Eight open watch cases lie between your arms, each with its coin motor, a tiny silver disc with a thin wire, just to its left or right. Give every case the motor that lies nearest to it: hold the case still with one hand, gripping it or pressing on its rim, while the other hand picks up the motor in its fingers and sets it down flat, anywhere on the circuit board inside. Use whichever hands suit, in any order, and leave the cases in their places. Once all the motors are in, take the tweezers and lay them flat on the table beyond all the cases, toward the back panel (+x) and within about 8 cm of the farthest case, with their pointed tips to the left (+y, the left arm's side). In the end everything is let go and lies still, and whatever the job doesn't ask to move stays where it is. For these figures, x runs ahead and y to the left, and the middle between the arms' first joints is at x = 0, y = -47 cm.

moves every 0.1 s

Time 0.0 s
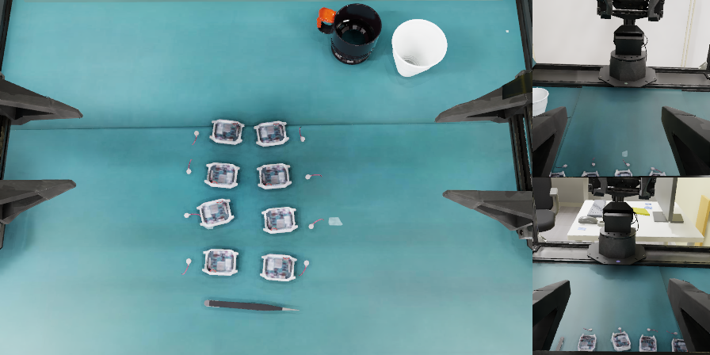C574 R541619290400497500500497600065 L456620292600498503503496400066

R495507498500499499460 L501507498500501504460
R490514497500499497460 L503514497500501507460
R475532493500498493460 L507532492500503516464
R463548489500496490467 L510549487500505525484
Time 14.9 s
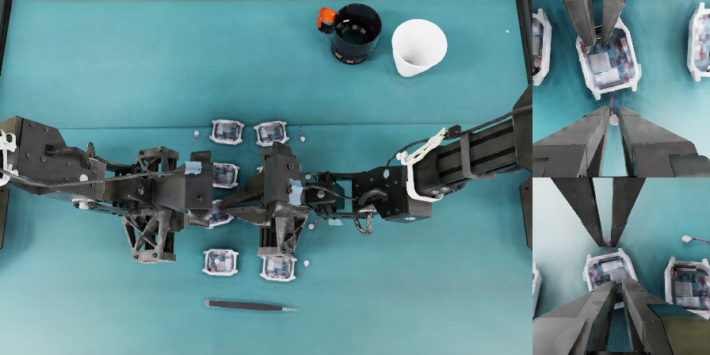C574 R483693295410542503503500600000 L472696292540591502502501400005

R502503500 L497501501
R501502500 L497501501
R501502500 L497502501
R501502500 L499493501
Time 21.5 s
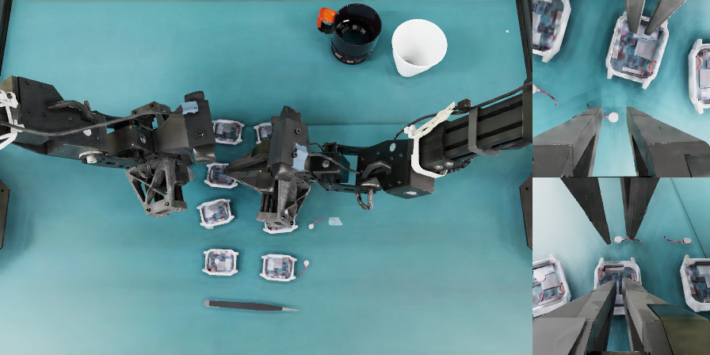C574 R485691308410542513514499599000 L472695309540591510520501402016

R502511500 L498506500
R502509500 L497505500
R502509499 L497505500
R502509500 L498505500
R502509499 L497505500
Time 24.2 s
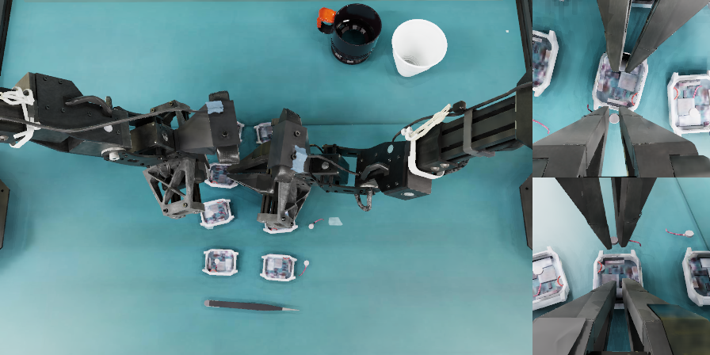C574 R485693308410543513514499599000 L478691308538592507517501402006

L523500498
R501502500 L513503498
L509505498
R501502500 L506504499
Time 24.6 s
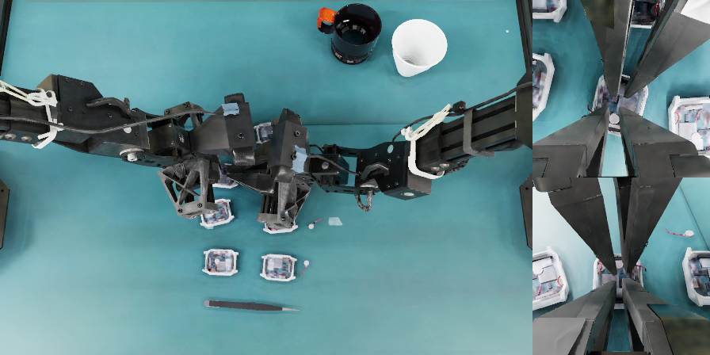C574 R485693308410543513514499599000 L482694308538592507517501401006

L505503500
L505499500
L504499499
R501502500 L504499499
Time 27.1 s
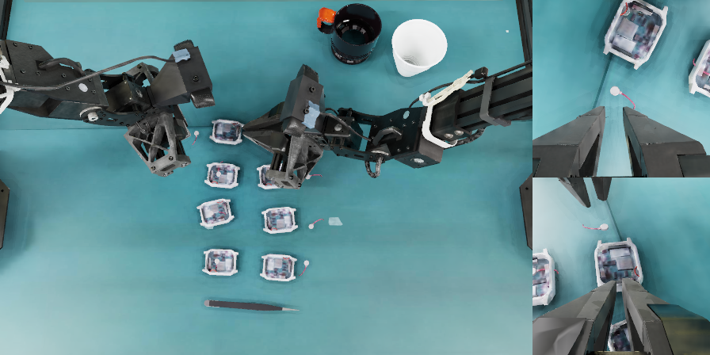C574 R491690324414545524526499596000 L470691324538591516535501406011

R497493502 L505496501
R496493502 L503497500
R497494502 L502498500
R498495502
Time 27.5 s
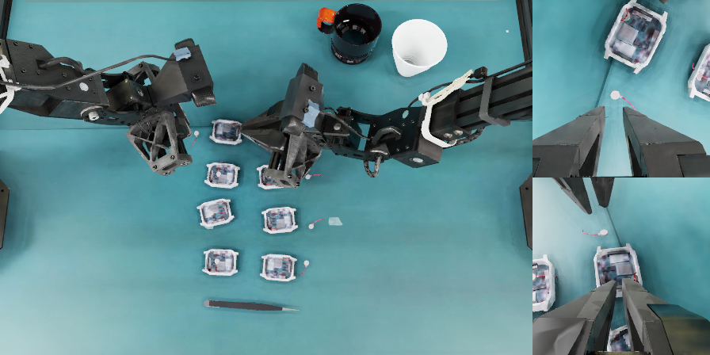C574 R490689324413544524527500596000 L470691324539591516536501407011

R499496502 L501498500
R500497501
R500497501
R500498501
L501498500
R499498499
hold
hold
R500498500
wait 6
R495501501 L503503501500500500505
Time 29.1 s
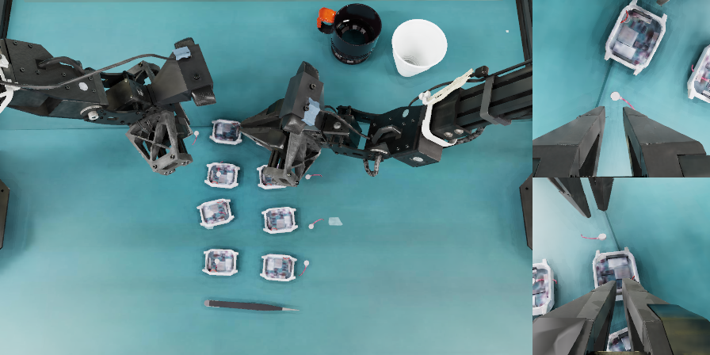C574 R490689325413543525527500596000 L471690324540590516536501407012

R491503503 L505508501500501500505
R490506503 L506513502
R494512502 L506517502
R498517501 L503517501
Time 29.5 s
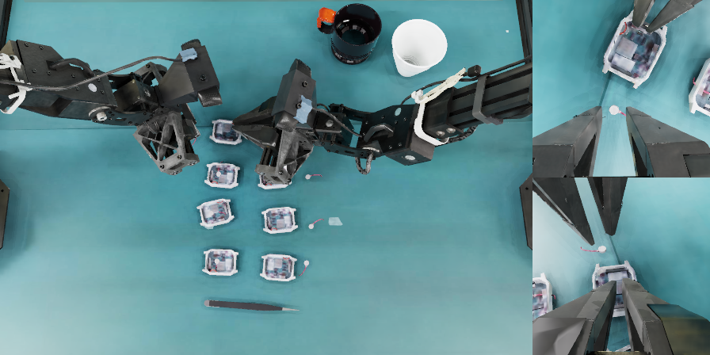C574 R487688326412542525527500596000 L473693325541590516535501406016

R500516500 L501515500
R500515499 L500512500
R500515500500499498500 L499510499
R500513500 L499507500
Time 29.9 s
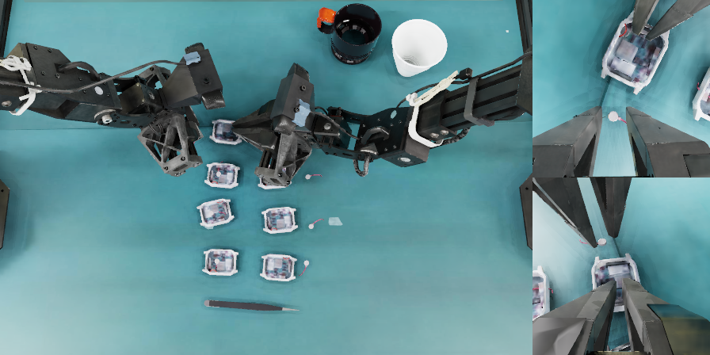C574 R487691325412542524527500596000 L474695325541590516535501406016

R500510500 L499506499
R502509501 L498506499
R501508501 L498506500
R501508501 L498507499
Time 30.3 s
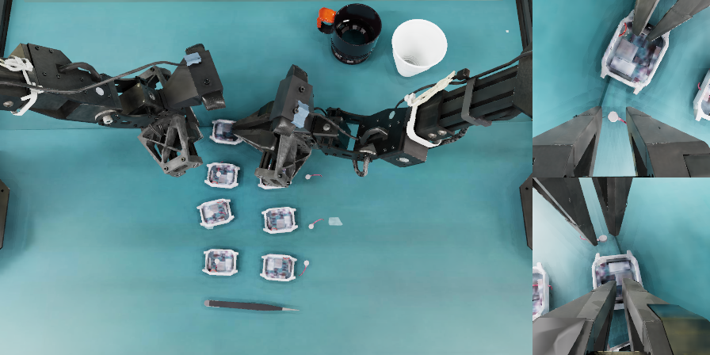C574 R487692325413542524526500597000 L474696325540590516535501406016

R501505500 L499504500
R501503500 L499502500
R501503500
R501503500
R501503500
hold
R501503500
R501502500
R501502500 L499501500500500501485
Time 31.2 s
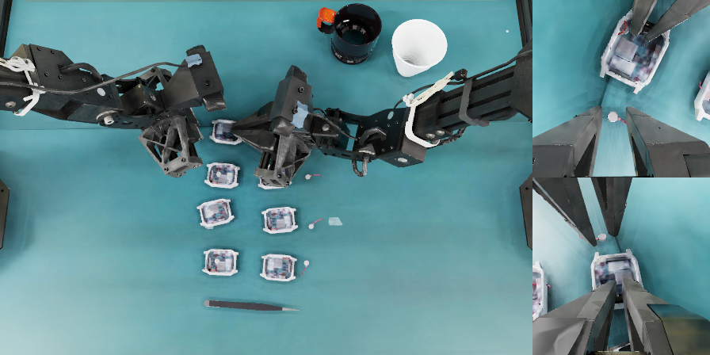C574 R487693326413542524526499597000 L474696325540590516535501406011

R501502500 L499501500500500501485
R502503500 L499501500499500501495
R501502500
R501502500
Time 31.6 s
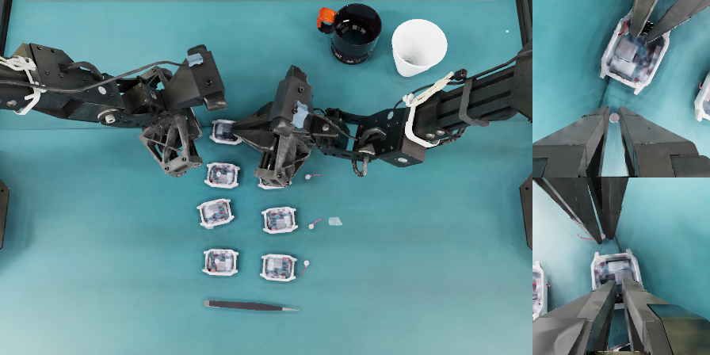C574 R487693326413542524526500597000 L474696325540590515535501406006

R501502500 L501493498
R501502500 L503485496500501500496
R501502500 L510481493500503499496
R501502500 L520477491501504498496
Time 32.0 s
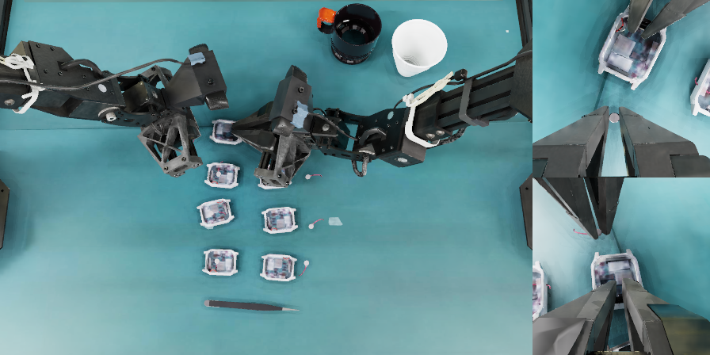C574 R487693326413542524526500597000 L474694324537592514534501406006

R501502500 L530481496501503497496
R501502500 L536485502501503497496
L530494505
R501502500 L520500504
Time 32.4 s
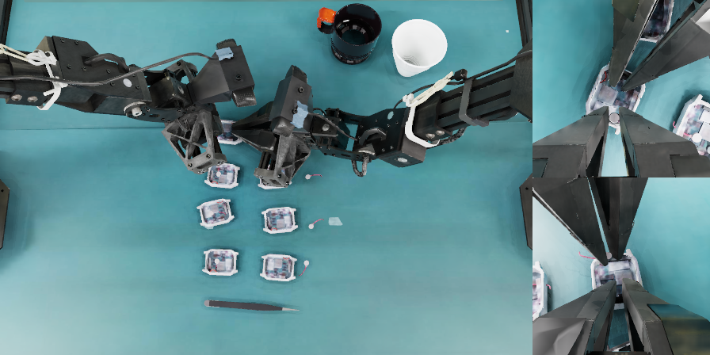C574 R487693326413542524526500597000 L483692325539591514532501405006

R502503500 L512503502
R501502500 L508504501
L505504501
R501502500 L504503503501500498496
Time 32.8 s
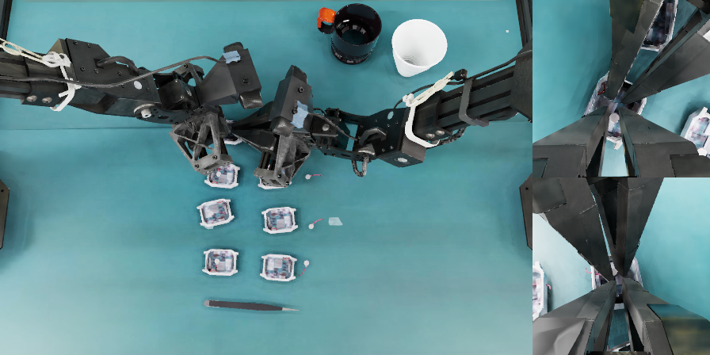C574 R487693326413542524526500597000 L484695325539591514532501405006

R502502500 L503500502
R501502500 L503498502
R502503500 L502499501
R502502500 L502499501
R501502500 L501498501
R501502500 L502498501
R501502500 L502498501
R501502500 L501499502
R501502500 L502498501
R501502500 L501496501500500499514
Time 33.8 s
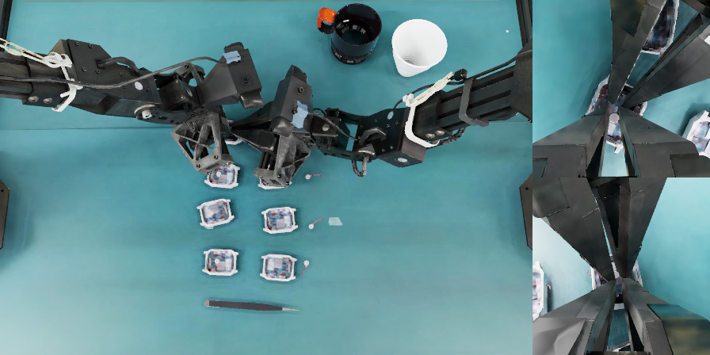C574 R487693326413542524526500597000 L485695325539591514532501405007

L501495501500500499506
R501497500 L500486501
R501492500 L501478501
R501484500 L503472501
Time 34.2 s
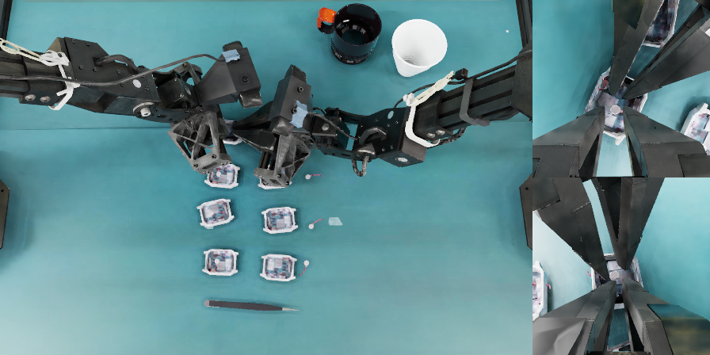C574 R487693326413543524526500597000 L484694325537592513532500405012

R501476500 L505469502
R517474497499501496500 L508472501503501492500
R532474494498501492500 L512474501505501486500
R558483489493502477500 L519482498509502472500
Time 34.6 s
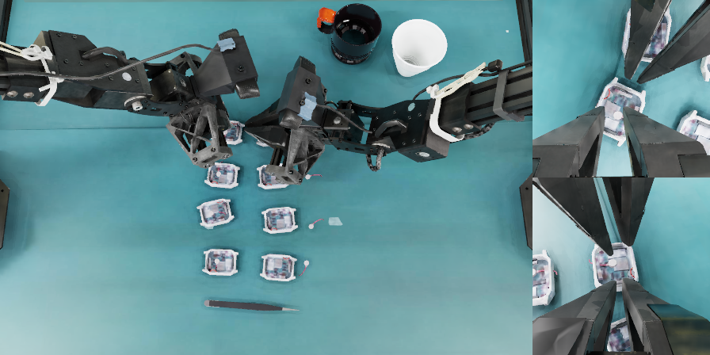C574 R494688324418553523527500596000 L486687326546587517532501405012

R578490486490502465500 L524490495512503461500
R570497490488503462500 L525495492513504459500
R553502494489503465500 L522500492512504461500
R524507499492502475500 L515506492509503472500
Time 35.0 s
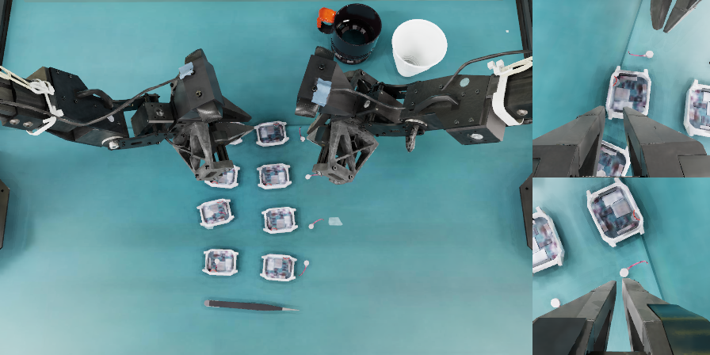C574 R516689321450585516530500595000 L495687325580555525529500404012

R501506504495500484500 L509509495506502481500
R492502504498500493500 L502507496503501490500
R494500503 L500502498502500495500
R495497501 L499500497
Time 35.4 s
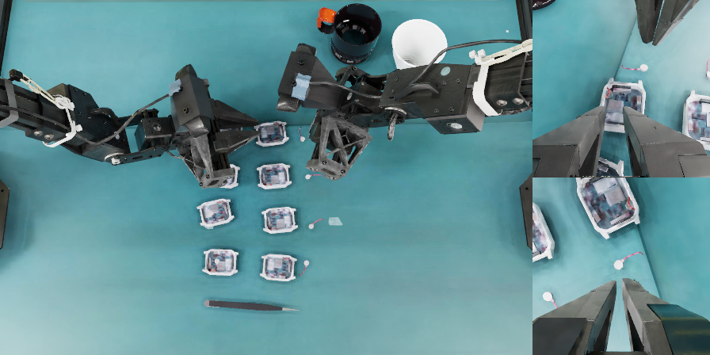C574 R516691322460591513531500595000 L497689324586544526529500404012

R496497500 L498499496
R497497500 L498498498
R497497500 L498498497
R497497500 L499498499
